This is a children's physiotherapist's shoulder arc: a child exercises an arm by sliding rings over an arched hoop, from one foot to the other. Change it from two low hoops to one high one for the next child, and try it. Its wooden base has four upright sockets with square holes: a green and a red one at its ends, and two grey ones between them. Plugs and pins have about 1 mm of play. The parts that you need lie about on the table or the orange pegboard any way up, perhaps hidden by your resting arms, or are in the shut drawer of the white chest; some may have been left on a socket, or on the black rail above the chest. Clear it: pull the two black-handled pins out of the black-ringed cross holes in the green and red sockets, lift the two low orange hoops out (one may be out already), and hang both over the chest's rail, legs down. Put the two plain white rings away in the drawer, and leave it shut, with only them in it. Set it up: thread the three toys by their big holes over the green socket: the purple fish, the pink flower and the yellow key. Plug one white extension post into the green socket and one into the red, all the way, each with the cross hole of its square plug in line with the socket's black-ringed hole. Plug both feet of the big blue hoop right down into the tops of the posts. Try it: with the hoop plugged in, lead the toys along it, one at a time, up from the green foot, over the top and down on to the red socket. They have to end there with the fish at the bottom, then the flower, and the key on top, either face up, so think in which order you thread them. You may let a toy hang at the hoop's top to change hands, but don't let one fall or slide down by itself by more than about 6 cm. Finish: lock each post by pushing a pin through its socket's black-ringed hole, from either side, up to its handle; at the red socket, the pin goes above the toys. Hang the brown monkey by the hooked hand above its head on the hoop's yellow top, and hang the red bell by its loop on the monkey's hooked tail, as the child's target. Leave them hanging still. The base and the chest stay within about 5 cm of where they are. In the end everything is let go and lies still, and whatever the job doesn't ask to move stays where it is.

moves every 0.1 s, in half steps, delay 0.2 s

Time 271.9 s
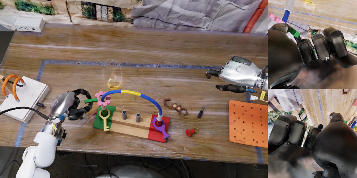C558 R571691380470589533566545440032e619666267 L459719379562568538464482592010e397711241

L542436495505512536493
L546442492507512532493
L546448492508510529493
L549456490513512531493
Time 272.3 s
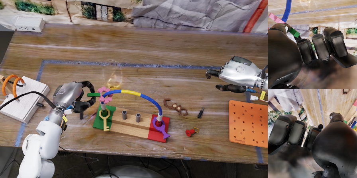C558 R571691380470589533566545440032e619666267 L465707378545582537476471593010e389708256

L553460488515514531493
L553466486515514531493
L553470486517514531493
L555476484517516531493
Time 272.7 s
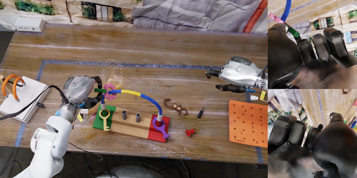C558 R571691380470589533566545440032e619666267 L472699377528586543490458590010e386706271

L555482482516516529493
L551484484518514529493
L551488484516514529493
L553492484517512531493
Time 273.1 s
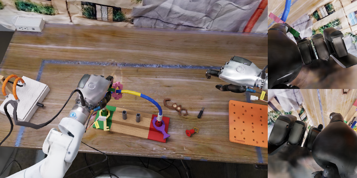C558 R571691380470589533566545440032e619666267 L482694374513584552509446584010e389706281

L555492484519512531493
L557498481517512531493
L553502482516510529493
L555504482516508529493
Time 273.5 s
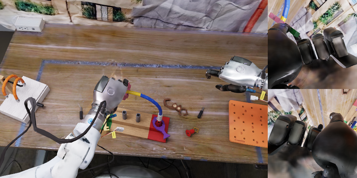C558 R571691380470589533566545440032e619666267 L491693371499578562528440575010e395709287

L557510481517508531493
L557512481519508531493
L555516482519508531493e548524496
L555522480517508531493e545524490
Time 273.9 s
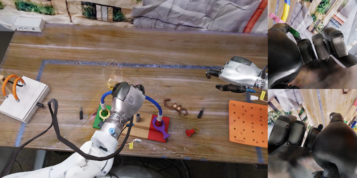C558 R571691380470589533566545440032e619666267 L501693368486567573544438565010e404713290

L553526480517508531493
L551530480517508531493
L551530482517508531493
L549532482517508533493
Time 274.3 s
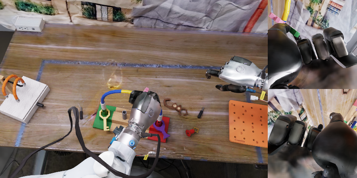C558 R571691380470589533566545440032e619666267 L510697365476553582560442555010e411716290

L547534484517510535493e528510496
L543538484515510535493e526510494
L537542485513508535493
L535542487511506535493
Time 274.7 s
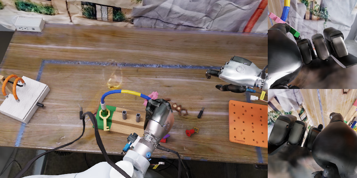C558 R571691380470589533566545440032e619666267 L519703362471536589576452544010e416717291

L533538489511506533493
L527536492511506531493
L522532494508506527493
L516526497508504521493e516504495
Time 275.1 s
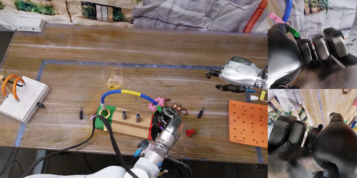C558 R571691380470589533566545440032e619666267 L525712360468521592587468538010e421718292

L510514497505502514493e511506487
L508518495501502512493
L506512500503502512493
L506512500505502512493
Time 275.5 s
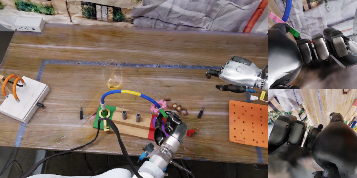C558 R571691380470589533566545440032e619666267 L528716359468514594591478535010e423718293

L508510499505502510493
L508512497503502510493
L508512497503502512493e511504493
L504506500503500508493e509504491
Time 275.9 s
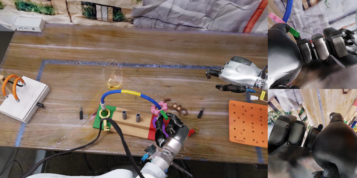C558 R571691380470589533566545440032e619666267 L529719359468510594593484533010e424718293

hold
hold
hold
hold
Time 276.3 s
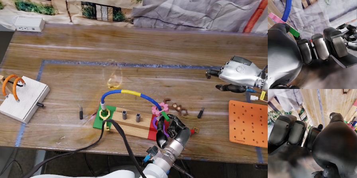C558 R571691380470589533566545440032e619666267 L529719359468507595594487533010e428719292

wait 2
L506512500503494512493
L514526499504486524493
L520536494508488529493
L518538495514490529493
L514544497516492529493
L514542497518492529493
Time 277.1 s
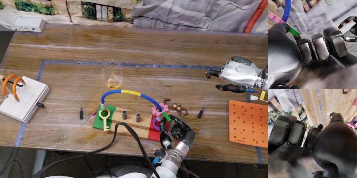C558 R571691380470589533566545440032e619666267 L531725359459495591591501541010e436719291

L510544499516492525493
L510548499514492521493
L506554502509490513493
L506560502504490506493
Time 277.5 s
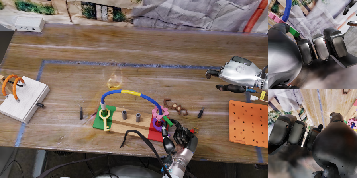C558 R571691380470589533566545440032e619666267 L533733359456477587587511548010e444719290

L504560500502494502493
L502552498e516494505
L500542498e511494509
L502528500504500502493
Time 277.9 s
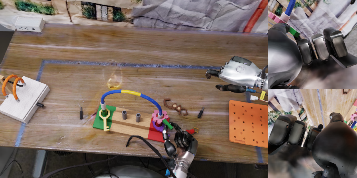C558 R571691380470589533566545440032e619666267 L534744359452475584585512552010e450718288

L502522500506500500493
L502520500
L500520498502500500493
L502516498504500498493
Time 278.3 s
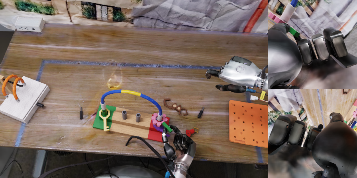C558 R571691380470589533566545440032e619666267 L534748360452472583584510553010e452718288

L502516498e509494509
L500518498502502500493e509494511
L502508502
L502502502502500500524
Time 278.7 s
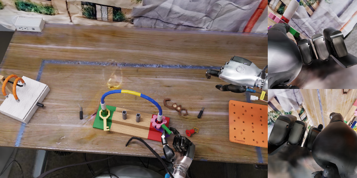C558 R571691380470589533566545440032e619666267 L534752359451472583585509553010e453718288

L502498502502500500524
L502498500502500500516
hold
hold
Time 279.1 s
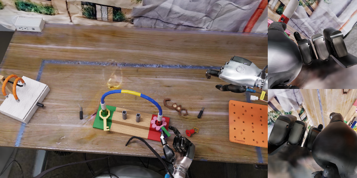C558 R571691380470589533566545440032e619666267 L534752359451471582585508553027e454717289

hold
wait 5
L500478500
L500458500
L495446492494502500500
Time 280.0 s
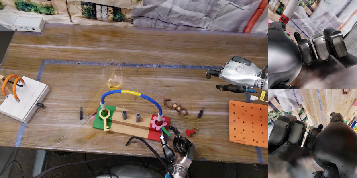C558 R571691380470589533566545440032e619666267 L534751359452470582585508553028e453717289

Re495526506 L491444487488502503500
Re493530509 L482458473478506504500
R498494500 L477472466470510504500
R500492502 L463482467466514505500e434518473
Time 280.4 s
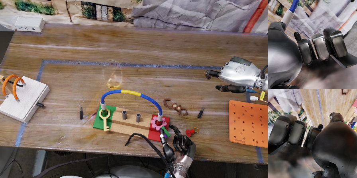C558 R571692379470589533566545440032e619668268 L532742356454476586585515550028e446718290

R502496500 L457482469464514503500e435520461
R485512491506498496500 L436484477462512503500
R471526484513496491500 L429478488464512501500
R458536475517494491500e481566467 L422476504470510496500
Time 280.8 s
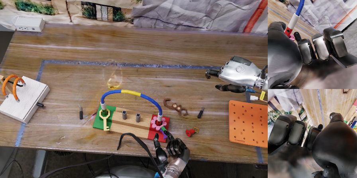C558 R571692380471589535567545440032e617672267 L524741349464498593589530535028e434720287

R456534473517494491500 L421478512472508496500e436500479
R462526475515494493500 L429480514478504498500e450498482
R458526475515494493505 L429484516480502496500
R454532474519494490505 L424488522482502495500
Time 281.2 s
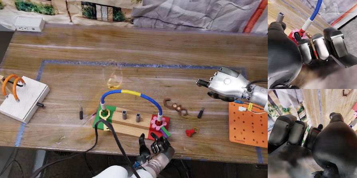C558 R563700375476587544572546448032e614684261 L511738349472518594591536520028e422720285

R447538470521494488500 L416488527480502496500
R464522477511496493500e487522463 L441490521488500497500e446476524
R464518477511494493500e491512463 L440490527490498497500e433464538
R462530477517494489500 L434496525486500497500
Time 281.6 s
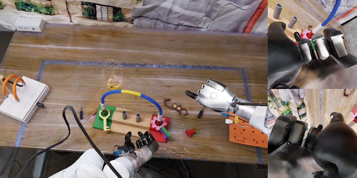C558 R555706371480583553577547456035e608695255 L498738351475533591593535513028e411717285

R445540468519492488500 L420492533484498495500
R458524475512494495500 L442492527492498497500e424444528
R460520477512494495500 L440496525490496497500e412428529
R458528477517496489500 L435502519484500495500
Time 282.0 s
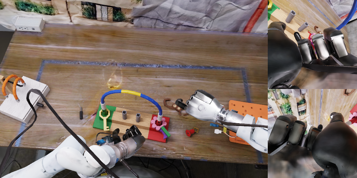C558 R547712367484578561582545465035e603700248 L486738355477543587594534509028e397709289

R443534468519494488500 L422498530484498495500
R452522472512494495500e485508459 L442496527492496499500
R452524474510492495506e489502461 L442500523490496497500e443432495
R452530476515492489506 L437506517483498493500e437416489
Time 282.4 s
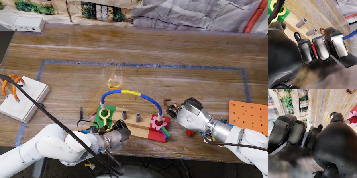C558 R540717363488571569586543472035e598704240 L475738358478552582595532505028e382695291

R439536467517492489500 L416506531482494495500
R452524472512494495500 L444502523488496497500
R450524472510494495500 L444502525490494497500
R450530476515494489500 L437504521483494491500
